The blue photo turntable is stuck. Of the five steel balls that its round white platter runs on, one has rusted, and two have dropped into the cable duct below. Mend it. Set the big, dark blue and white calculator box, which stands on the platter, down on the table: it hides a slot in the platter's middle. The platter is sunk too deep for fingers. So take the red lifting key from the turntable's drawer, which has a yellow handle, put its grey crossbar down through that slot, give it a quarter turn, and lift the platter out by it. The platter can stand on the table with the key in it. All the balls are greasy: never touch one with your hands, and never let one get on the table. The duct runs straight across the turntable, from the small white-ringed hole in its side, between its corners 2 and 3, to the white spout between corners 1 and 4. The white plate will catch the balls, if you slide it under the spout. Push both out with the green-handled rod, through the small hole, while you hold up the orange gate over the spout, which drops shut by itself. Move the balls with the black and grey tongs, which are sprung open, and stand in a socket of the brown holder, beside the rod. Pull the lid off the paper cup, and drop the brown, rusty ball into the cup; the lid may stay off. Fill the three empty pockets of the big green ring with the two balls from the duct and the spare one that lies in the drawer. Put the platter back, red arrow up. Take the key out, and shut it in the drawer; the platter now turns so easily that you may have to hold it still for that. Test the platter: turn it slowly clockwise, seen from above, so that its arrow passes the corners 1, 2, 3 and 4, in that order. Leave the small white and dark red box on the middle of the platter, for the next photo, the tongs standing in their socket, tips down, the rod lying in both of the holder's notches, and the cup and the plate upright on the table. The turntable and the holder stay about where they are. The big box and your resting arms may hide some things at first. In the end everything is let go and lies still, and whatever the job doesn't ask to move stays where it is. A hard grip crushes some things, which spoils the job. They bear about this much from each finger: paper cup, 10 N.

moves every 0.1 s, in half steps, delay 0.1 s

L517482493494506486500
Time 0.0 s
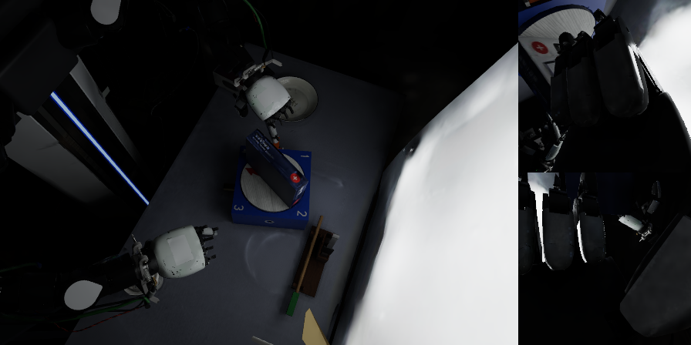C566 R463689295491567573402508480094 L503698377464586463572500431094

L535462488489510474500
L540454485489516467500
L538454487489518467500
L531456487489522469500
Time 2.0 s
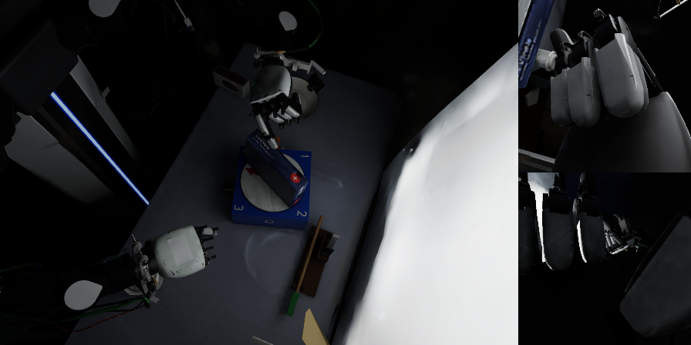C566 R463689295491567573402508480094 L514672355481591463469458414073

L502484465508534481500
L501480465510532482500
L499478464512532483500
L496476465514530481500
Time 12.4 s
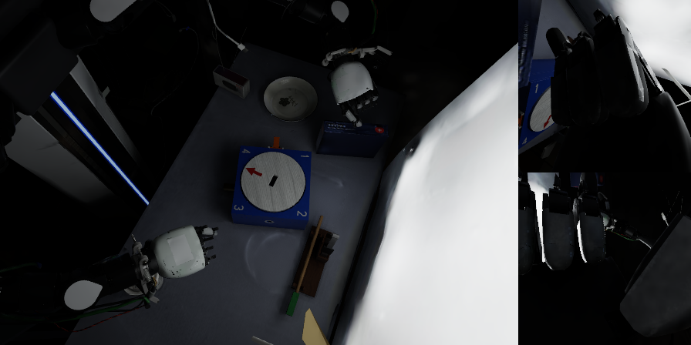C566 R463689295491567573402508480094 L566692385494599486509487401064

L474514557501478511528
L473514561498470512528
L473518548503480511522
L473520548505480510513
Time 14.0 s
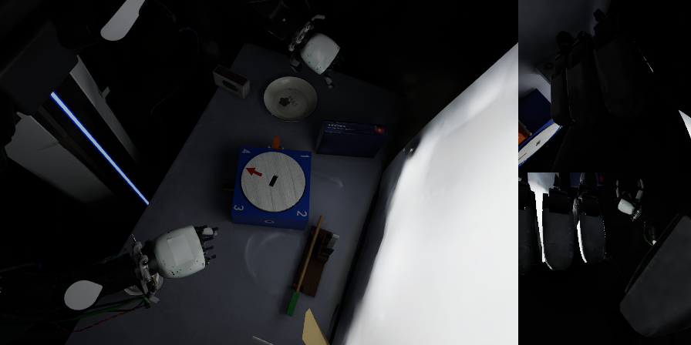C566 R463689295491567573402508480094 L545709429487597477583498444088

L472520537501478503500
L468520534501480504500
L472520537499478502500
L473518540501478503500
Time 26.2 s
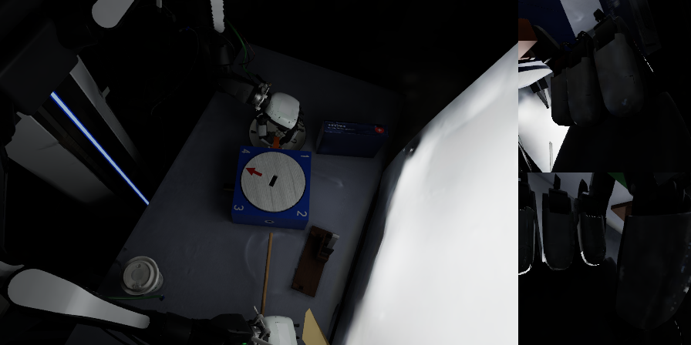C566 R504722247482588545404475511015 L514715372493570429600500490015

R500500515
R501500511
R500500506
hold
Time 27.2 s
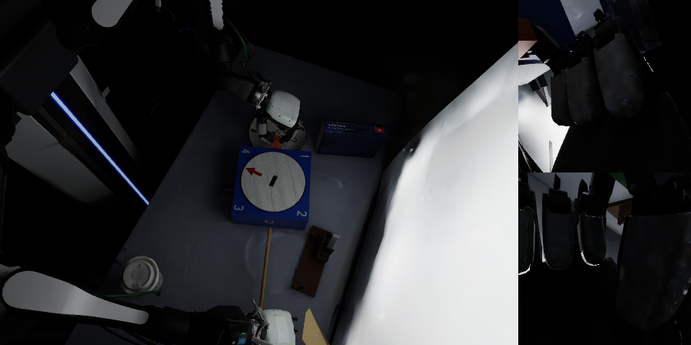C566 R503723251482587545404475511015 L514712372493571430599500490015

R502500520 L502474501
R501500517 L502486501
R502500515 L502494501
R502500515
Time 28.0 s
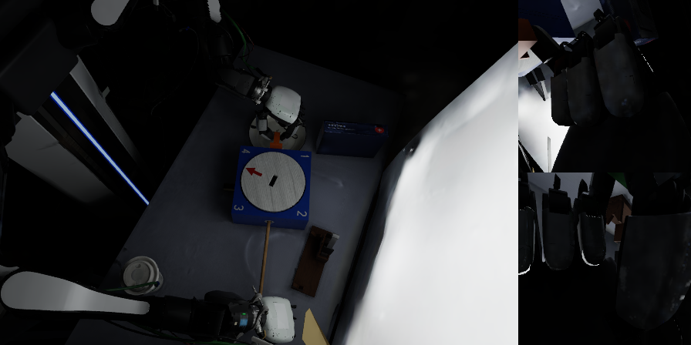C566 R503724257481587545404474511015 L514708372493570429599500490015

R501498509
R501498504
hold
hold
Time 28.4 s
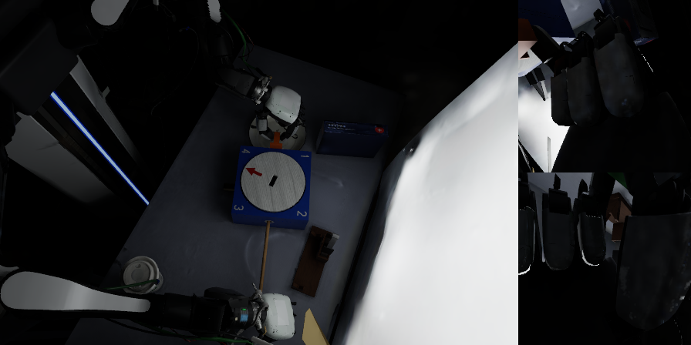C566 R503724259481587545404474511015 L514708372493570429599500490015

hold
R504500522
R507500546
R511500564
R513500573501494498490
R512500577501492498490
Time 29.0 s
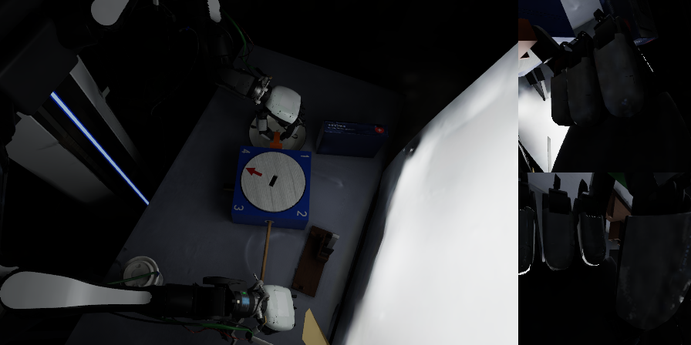C566 R503724264482588544404474513015 L514708372493570429599500490015

R510500574500494500490
R509500572
R509500572
R508502574
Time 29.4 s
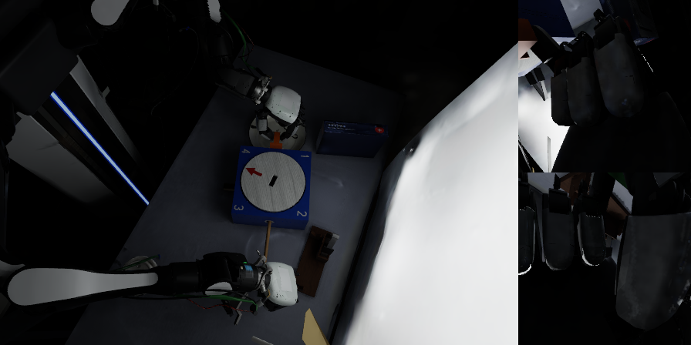C566 R506723276482588544404475512015 L514708372493570429599500490015

R508502574
R508502574
R508500574
R505500552
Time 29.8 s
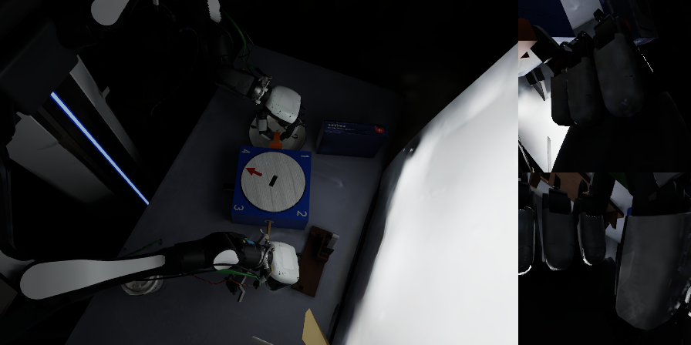C566 R507724288482588544404475512015 L514708372493570429599500490015

R505500545
R506500542
R506500542500496500490
R503502532
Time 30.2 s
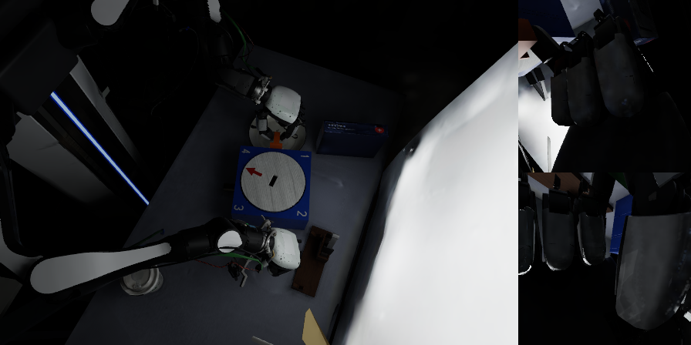C566 R508723295482588543404474511015 L514708372493570429599500490015

R502502528
R502500526
R502500526
R503500524
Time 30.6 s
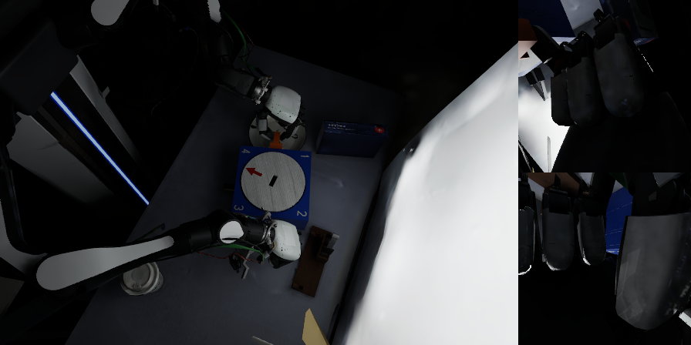C566 R508724299481588543404475510015 L514708372493570429599500490015

R504500522
R502500521
R502500521
R501500517
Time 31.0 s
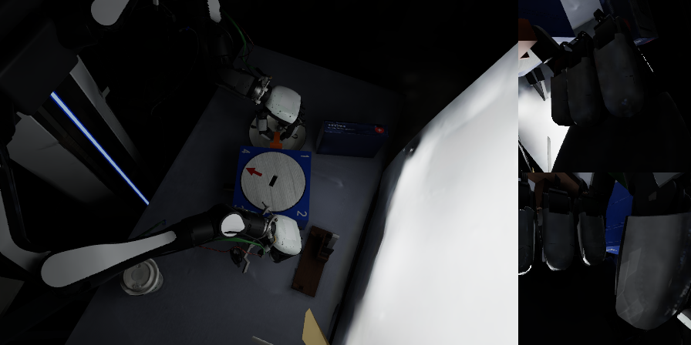C566 R509724303481588543404475510015 L514708372493570429599500490015

R501500511
R501500504
R501500504
hold
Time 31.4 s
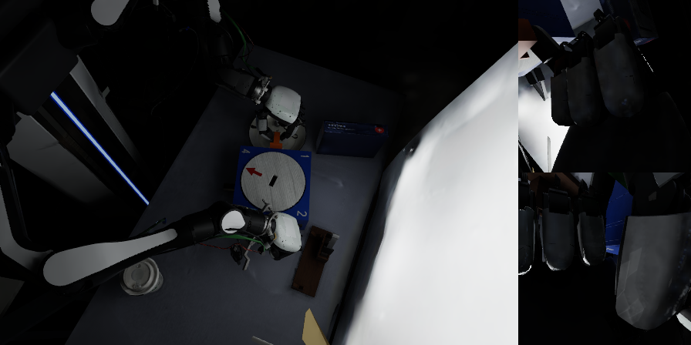C566 R509724304481588543404474509015 L514708372493570429599500490015

hold
hold
hold
hold
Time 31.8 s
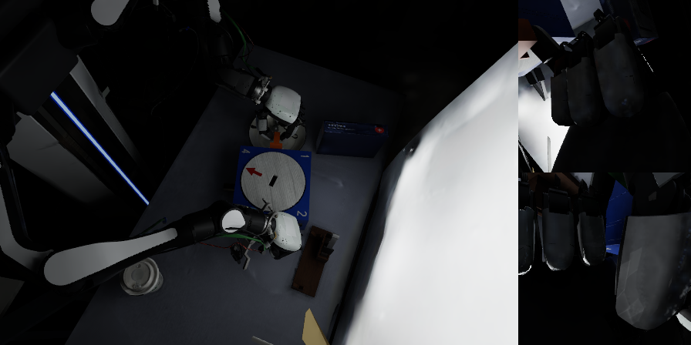C566 R509724304481588543404474509015 L514708372493570429599500490015

hold
hold
R497500470 L500510500
R494500439 L500520500
R493500427 L500524500
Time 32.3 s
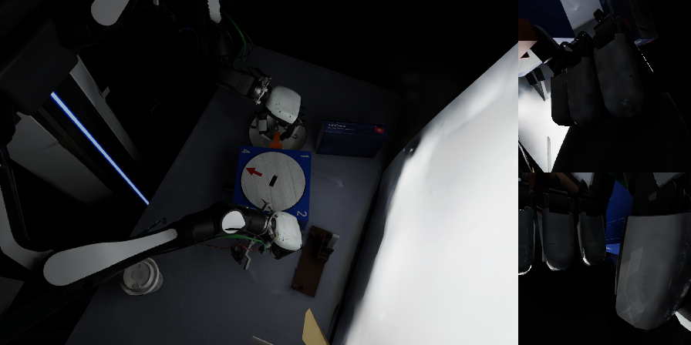C566 R509723304480588544403475506015 L514709372493570429599500490015

R491500409497506501490 L500526500
R491500401497506501490 L498528499
R493500414 L500526500
R495500417 L500514500502500501534
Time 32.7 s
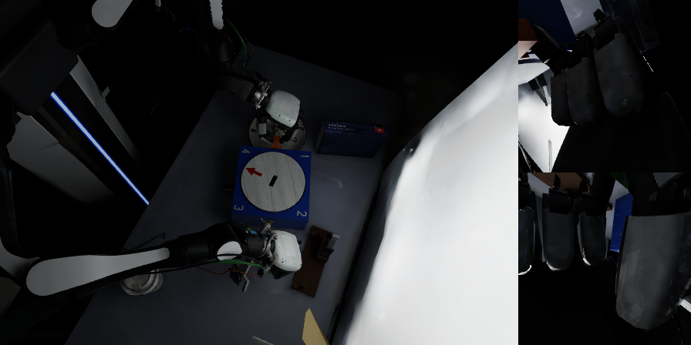C566 R508722291479587544404474506015 L514713372493570429600500490015

R493502414 L498506499502500501534
R494500419 L498502499500500500525
R491502414498506499490 L497476495497502501515
R492500412 L497450495499502502510
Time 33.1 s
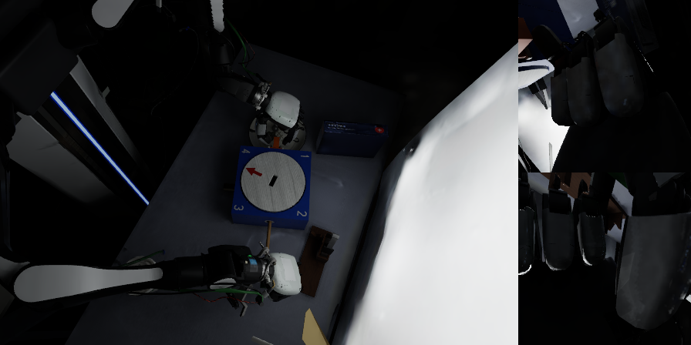C566 R507723279479587544404474506015 L514714373494571430600500491033

R492500418498506499490 L500440494498500499507
R491500414498508499490 L499462491494500498506
R490502411 L495488494496502501505
R490502417498506499490 L494500494499502502505
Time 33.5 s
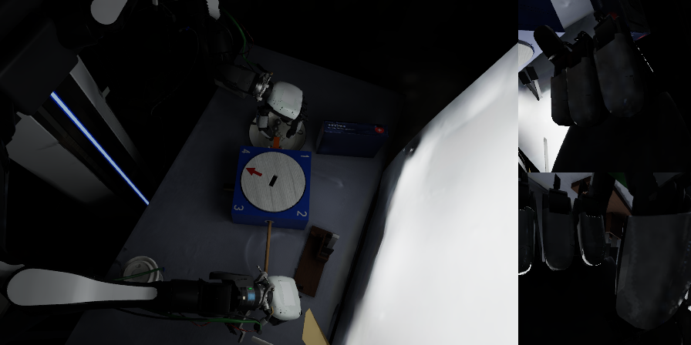C566 R506722266480587544403475506015 L516705373496571430600498492037

R487500412497506501490 L494502494499502502505
R488500410 L494502494497502501505
R488502419 L494502494
R502500432499512502490 L497502497
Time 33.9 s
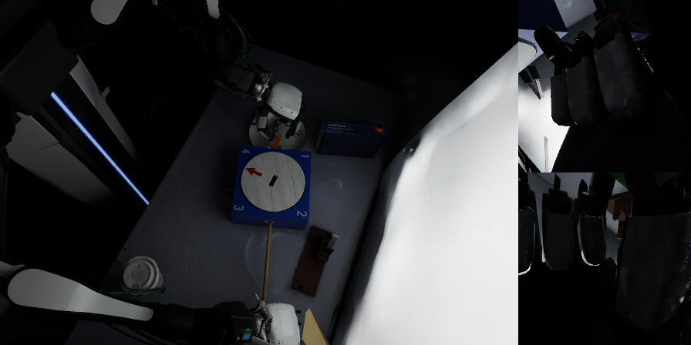C566 R505722251481588544403475507015 L515705373495571430600499491038

R519496445499518502490
R536494471500526500490
R547494491501534498490
R553494525499526497490
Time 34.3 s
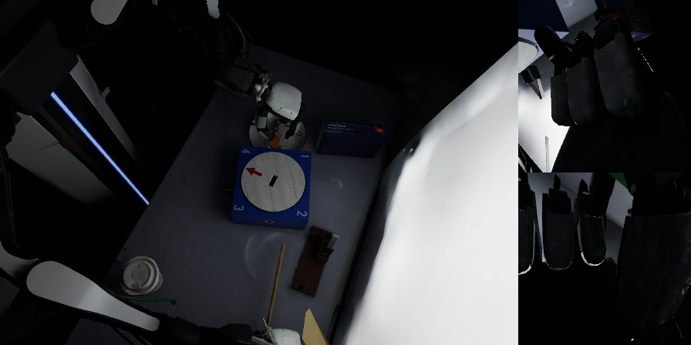C566 R507722241486587546406473522015 L515705373494571430600499491038

R557496553498518499490
R540498546500508500490
R537502557
R530504553500502500490
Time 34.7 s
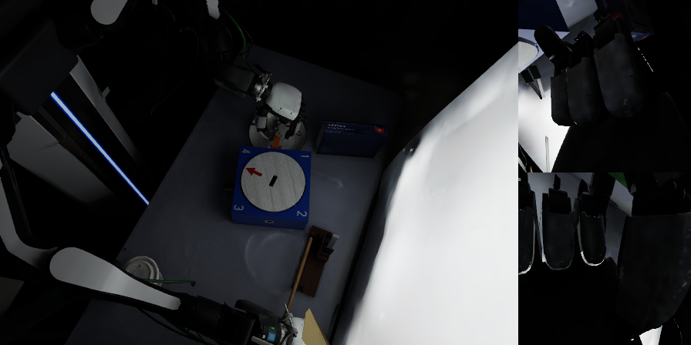C566 R516721249492588548409474533015 L515705373494571430600499491038

R524502543
R522500543
R520500542
R518502537500500500490
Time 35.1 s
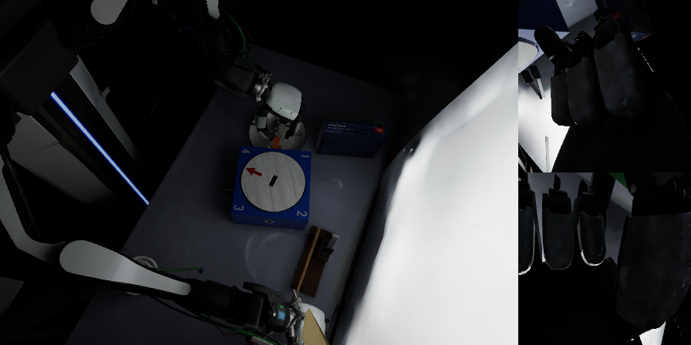C566 R520721256493588547410474535015 L515705373494571430600499491038

R514502529
R510502522
R507500517
R506500514
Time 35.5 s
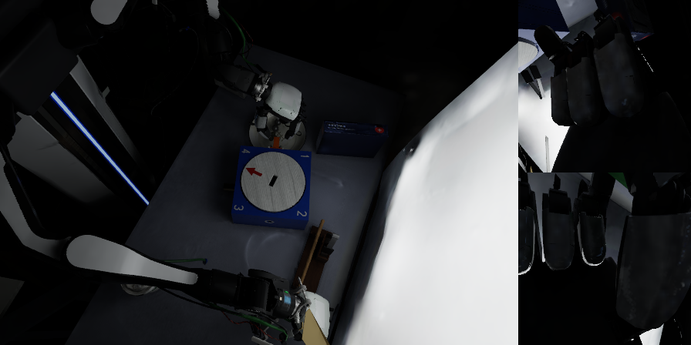C566 R523722261494588547410474535015 L515705373494571430600499491038

R504506508
R503512505
R501516504
R498510499
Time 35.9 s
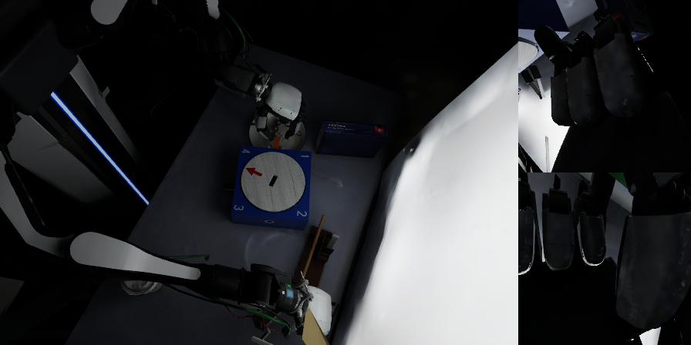C566 R525722264494588548410474534015 L515705373494571430600499491038

R497506495
R497504495
R497502495
R497502495
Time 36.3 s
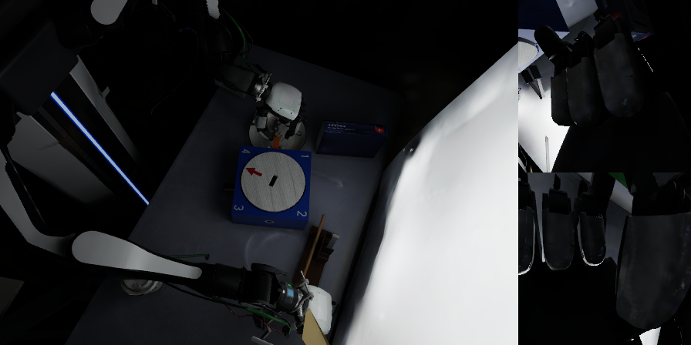C566 R525722264494588548410475534015 L515705373494571430600499491038

R497502495
R497502497
R499502497
hold
hold
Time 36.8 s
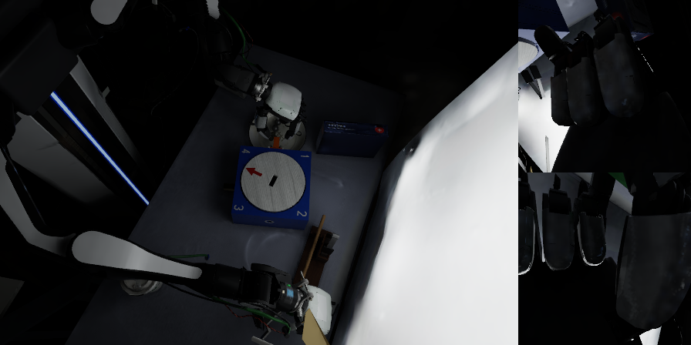C566 R524723264493588548410474535015 L515705373494571430600499491038

hold
hold
R496506501
R493512502504500499490
R493510502
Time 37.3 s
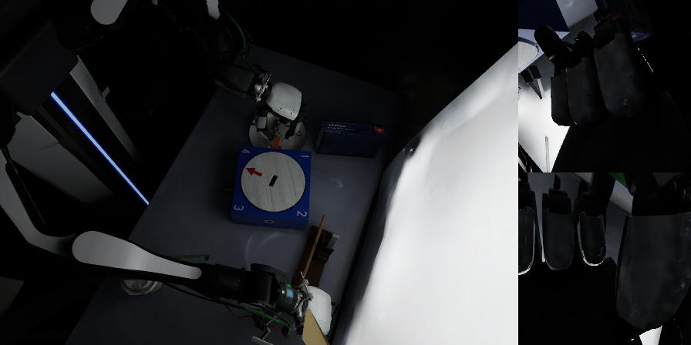C566 R524723264494587548410475535015 L515705373494571430600499491038

R498510499
R501510498
R502514501
R499516502
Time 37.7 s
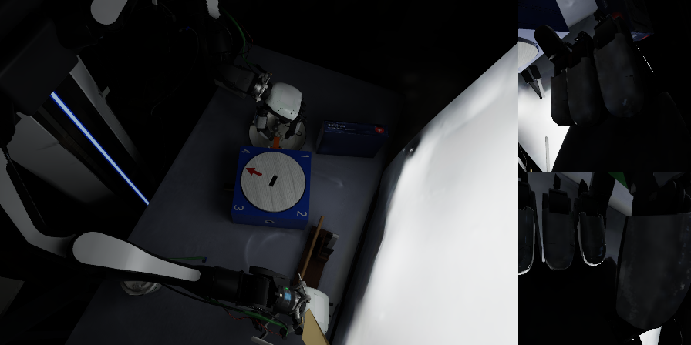C566 R524725264494587549410474534015 L515705373494571430600499491038

R501510504500500500532
R503504505500498500532
R501500503500498500523
R501500503500500500514
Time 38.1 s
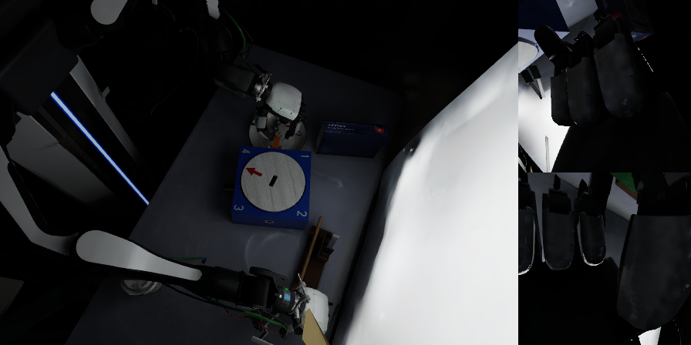C566 R524727264494587549409474534028 L515705373494571430600499491038

R500500500500500500509
R499500502500500500507
R499500502500500500506
R500500500500500500505
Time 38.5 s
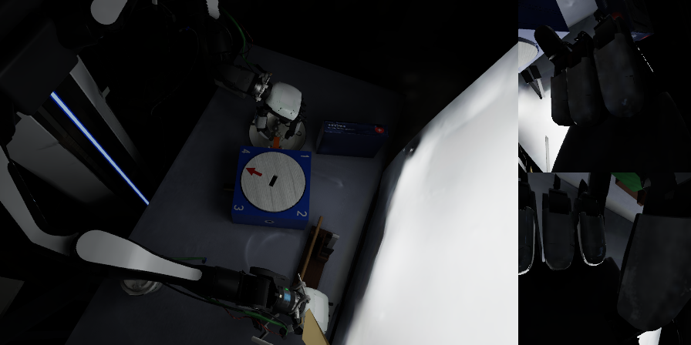C566 R524727264494587549410474534035 L515705373494571430600499491038

hold
hold
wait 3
R496470501499496497500 L489492482492508500500
R491442501497494495500 L478482462484516497500
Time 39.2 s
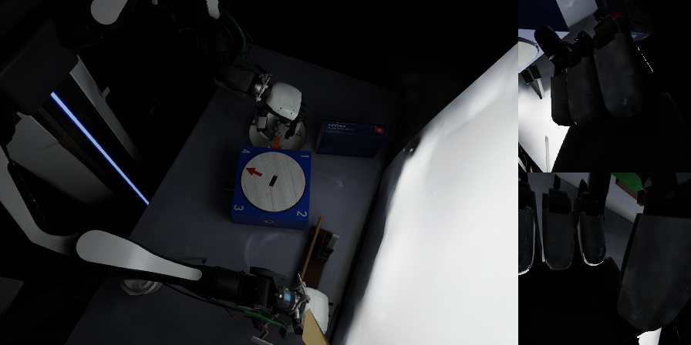C566 R523727264494587549410474534036 L515705372494570429599499490038

R489432501499492496500 L473482460485520495500
R471440499495482488500 L467484456483524495500
R447456502493472483500 L464484449480526496500
R453476502496478486500 L475492467488518498500
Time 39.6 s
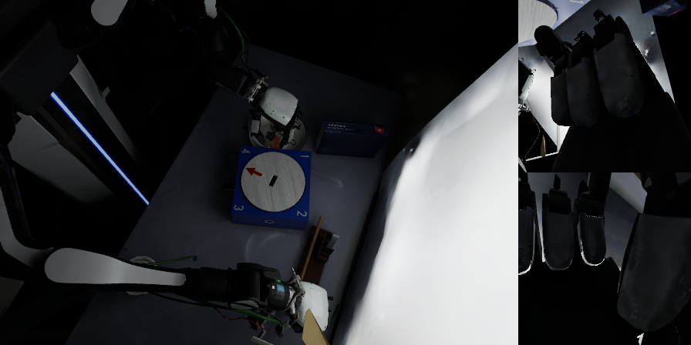C566 R521715265496589546405482527036 L510701363486560421597492476038

R444486499496480486500 L476494463488520498500
R435488501493472481500 L470490449482526497500
R450490507498480487500 L478494464488518498500
R442492503498480487500 L477496466490518499500
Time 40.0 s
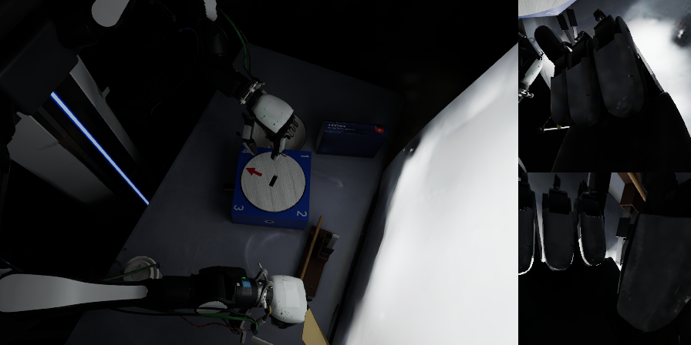C566 R511713266498591542401492511036 L504698354474551418592487463038

R434490505495474482500 L475490452484524497500
R446492506500480487500 L482492465489518496500
R443492501498482487540 L482496465488518498540
R434490505493476483540 L478492456484524499540
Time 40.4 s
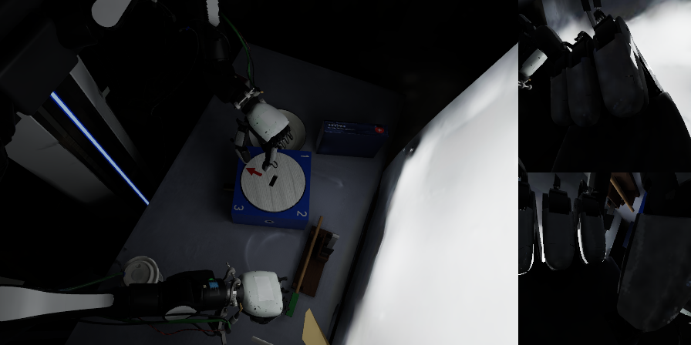C566 R501712267501592540400502497040 L499697346463544418586482452042

R443490509496480486540 L482494463489520496540
R439488508497478491534 L483494461490520497531
R432484508493472489524 L477490451486526498522
R444486506494478492516 L485492460488520498514
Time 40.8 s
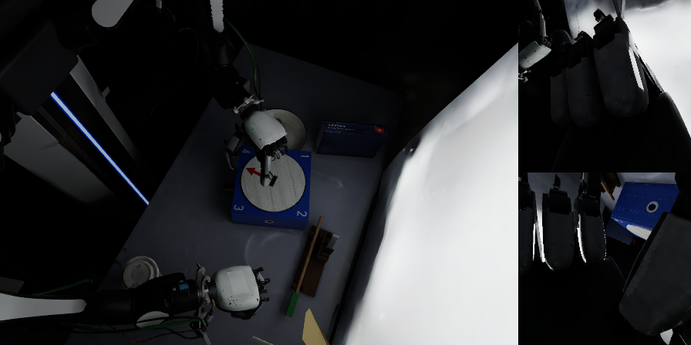C566 R491710269503593537402511481079 L495695339451537421577476441080

R442484503494476494510 L484494457490522499509
R435480507493468496507 L477490447486528498507
R450486505494478498505 L486492458489520496506
R451482502494478498500 L483494455490522497505
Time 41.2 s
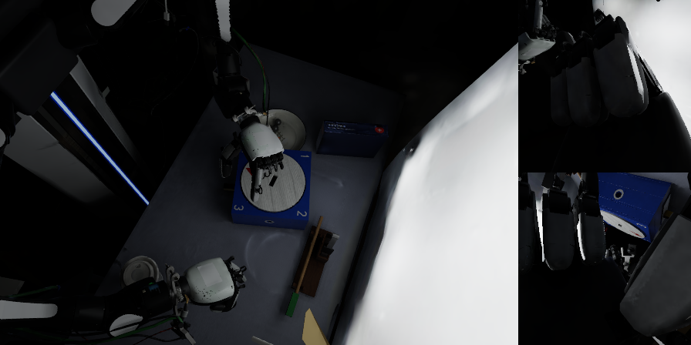C566 R479708271500595533408513462088 L490693330438531428566470431087

R439480506492468498500 L476490442489530496500
R453484504496476499500 L485492455492520498500
R454482500496478501500 L486496452492520498500
R444482504493470502500 L478496443492528498500
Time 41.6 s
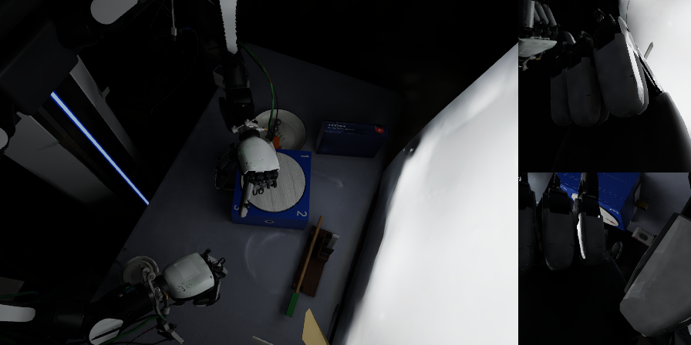C566 R470705272495596529417512446088 L485691321427528437553464423088

R455484503496478501500 L484496451493522496500
R458482501497478501500 L483496447494522498500
R448482505495472503500 L475496440496528499500
R455484503497476503500 L483500447497522497500
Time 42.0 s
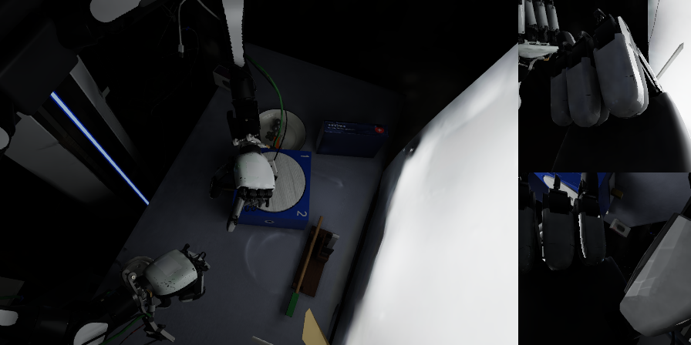C566 R461703273489597524428508431088 L481690312417526450539461416088

R457482503497478501500 L480502443498522499500
R450484505497472503500 L473506437500526500500
R455486505497476503500 L481510440501522498500
R456484505499476504500 L475516440501522503500
